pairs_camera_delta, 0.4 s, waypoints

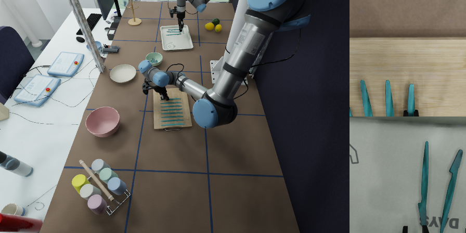R 53 -803 1690, 0 57 82, -19 -81 55, 22. L -51 -124 1254, 37 50 78, -8 -82 56, 9. Camera 994, 0 -57 -82

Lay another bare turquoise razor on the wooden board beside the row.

R: position x=+9 y=-12 z=+13 rotation rx=+0.0 ry=+1.8 rz=+2.5 grip=+1 | L: position x=+0 y=+0 z=+0 rotation rx=+0.0 ry=+0.3 rz=+0.0 grip=-9
